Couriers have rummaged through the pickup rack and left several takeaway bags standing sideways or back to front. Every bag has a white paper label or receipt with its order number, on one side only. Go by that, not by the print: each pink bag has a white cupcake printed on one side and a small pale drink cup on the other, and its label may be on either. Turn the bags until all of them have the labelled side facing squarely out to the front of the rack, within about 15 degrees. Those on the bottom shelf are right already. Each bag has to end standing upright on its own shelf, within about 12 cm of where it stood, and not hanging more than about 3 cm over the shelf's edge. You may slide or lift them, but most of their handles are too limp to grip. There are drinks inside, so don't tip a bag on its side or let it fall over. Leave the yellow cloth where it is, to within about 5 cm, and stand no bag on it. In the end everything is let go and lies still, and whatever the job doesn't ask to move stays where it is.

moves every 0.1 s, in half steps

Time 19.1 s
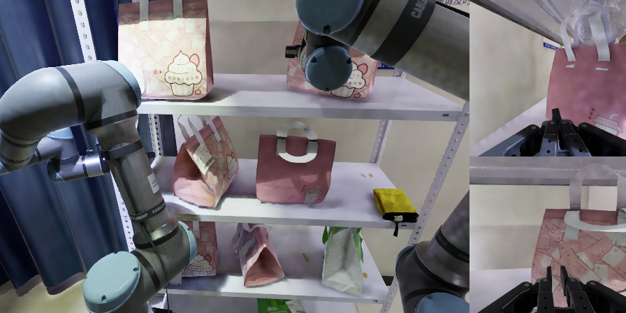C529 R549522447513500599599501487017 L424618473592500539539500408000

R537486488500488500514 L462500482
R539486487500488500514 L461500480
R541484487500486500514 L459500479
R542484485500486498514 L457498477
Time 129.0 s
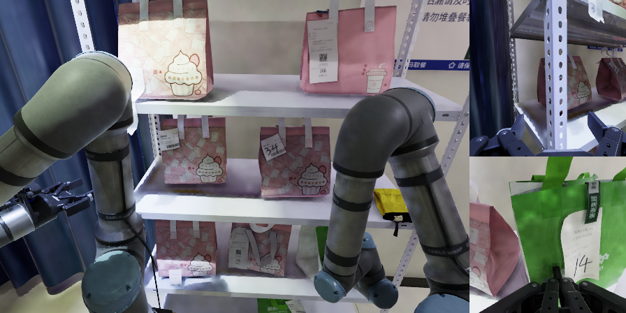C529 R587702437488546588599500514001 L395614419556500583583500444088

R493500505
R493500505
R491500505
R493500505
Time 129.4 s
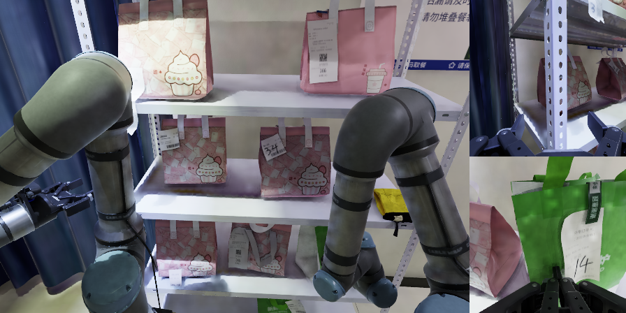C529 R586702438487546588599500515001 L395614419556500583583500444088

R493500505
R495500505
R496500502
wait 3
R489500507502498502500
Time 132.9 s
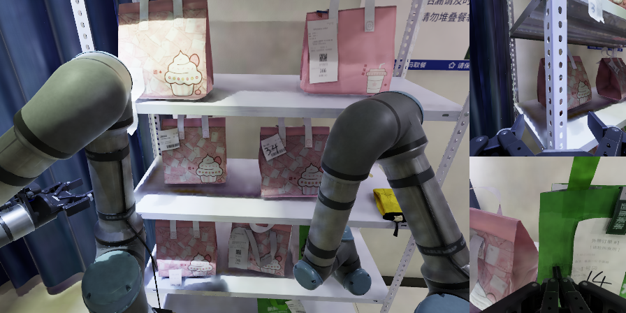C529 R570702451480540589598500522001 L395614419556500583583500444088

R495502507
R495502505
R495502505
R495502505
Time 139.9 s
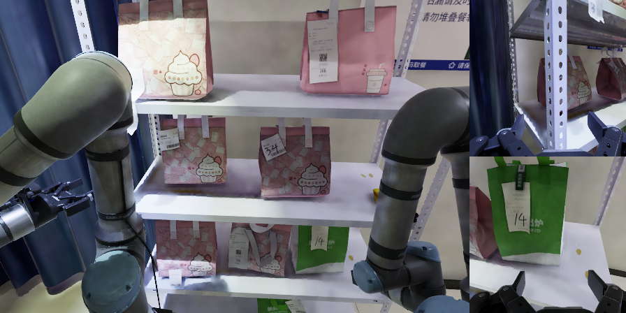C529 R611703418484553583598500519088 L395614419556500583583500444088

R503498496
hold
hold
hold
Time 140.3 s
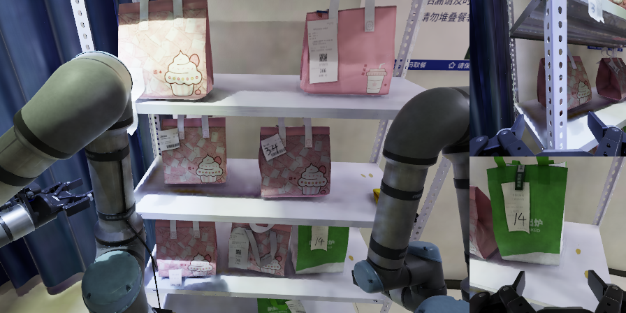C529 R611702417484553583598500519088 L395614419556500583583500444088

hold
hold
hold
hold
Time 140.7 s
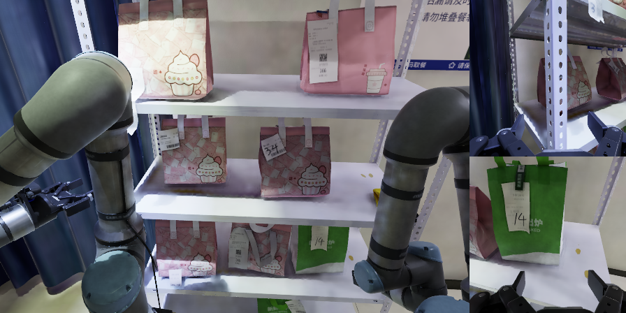C529 R611702417484553583598500519088 L395614419556500583583500444088

hold
hold
hold
hold
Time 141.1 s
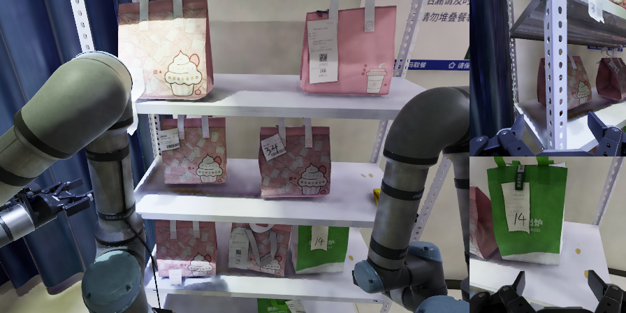C529 R612702417484553583598500519088 L395614419556500583583500444088

hold
hold
hold
hold
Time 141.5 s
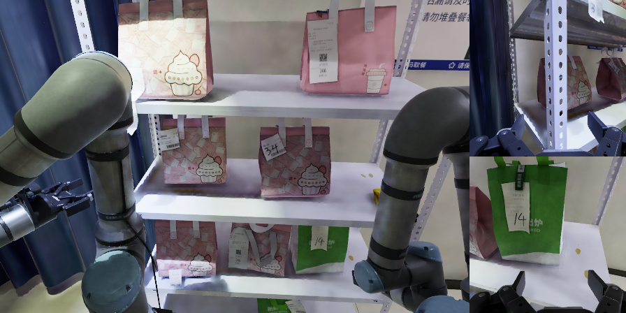C529 R612702417484553583598500519088 L395614419556500583583500444088

done
